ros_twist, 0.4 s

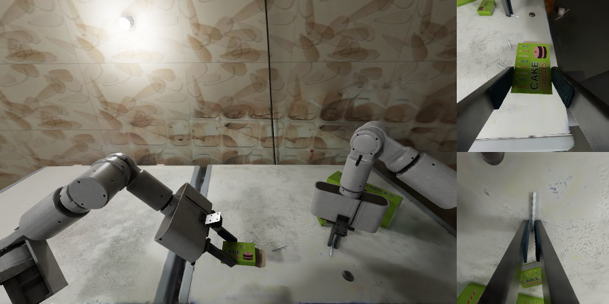R 450 -302 12, 0 0 -100, 46 89 0, 7. L 373 -2 81, -4 -70 -71, -100 5 1, 51. Base. Camera 50 1 504, 90 0 -44, 0 -100 -1

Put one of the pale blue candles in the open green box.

right_twist: {linear: {x: -0.003, y: 0.008, z: 0.013}, angular: {x: -0.01, y: 0.00, z: 0.00}}
right_gripper: {position: 0.000}
left_twist: {linear: {x: 0.000, y: 0.000, z: 0.000}, angular: {x: 0.00, y: 0.00, z: 0.00}}
left_gripper: {position: 0.049}
cmd_vel: {linear: {x: 0.000, y: 0.000}, angular: {z: -0.002}}
